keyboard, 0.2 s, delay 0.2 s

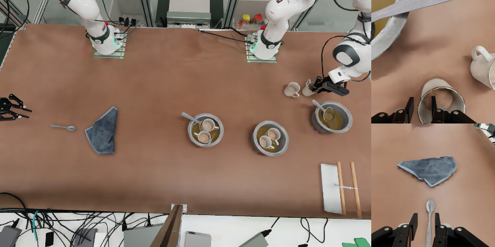R -773 848 341, 71 70 -11, -13 -1 -99, 30. L 782 979 547, -10 99 3, -90 -11 43, 30. Camera 1037, 0 95 32, 100 0 0

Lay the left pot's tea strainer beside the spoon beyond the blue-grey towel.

L> a4 r30 s6 x1
